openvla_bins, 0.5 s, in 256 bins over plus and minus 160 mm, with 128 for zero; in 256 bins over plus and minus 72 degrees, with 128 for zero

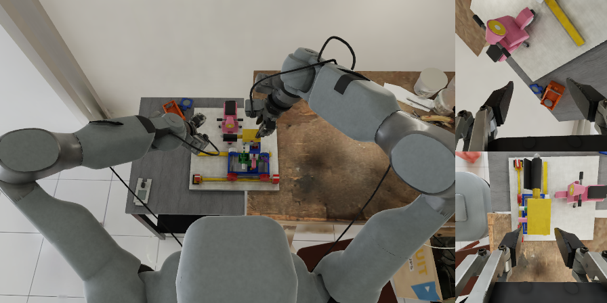R 92 -66 1023, -22 36 90, 4 -92 38, 45. L -104 -80 1174, 16 -13 98, -60 78 20, 67. Camera 1229, -1 -40 -91

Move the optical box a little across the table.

128 128 128 128 128 128 114 82 101 210 127 91 160 173
